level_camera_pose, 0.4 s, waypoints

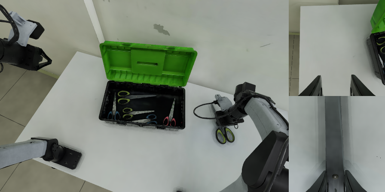R 355 695 181, 0 100 -4, 99 1 17, 20. L -332 400 315, 14 87 48, 95 2 -32, 32. Camera 718, 0 91 42, 100 0 0
R589674295500600496599501517020 L417600329514587548595502468032

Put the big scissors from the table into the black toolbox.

R570648300498600508588498548000 L417600329515587548595502468031
